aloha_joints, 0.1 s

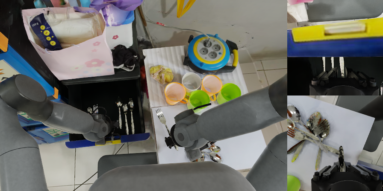R joints 75 68 -130 140 -19 5 -29, 251 -146 63, 10 3 -99, -37 93 -1, 13. L joints 155 72 -54 -97 28 19 14, 395 104 -171, 27 -23 -94, 7 97 -22, 22. Camera 102 -17 976, 36 -2 -93, -6 -100 0
[2.697, 1.250, -0.935, -1.692, 0.485, 0.325, 0.250, 0.24, 1.304, 1.193, -2.271, 2.446, -0.332, 0.080, -0.514, 0.15]

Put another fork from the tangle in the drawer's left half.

[2.697, 1.250, -0.935, -1.692, 0.485, 0.325, 0.250, 0.26, 1.296, 1.197, -2.256, 2.450, -0.308, 0.058, -0.520, 0.00]
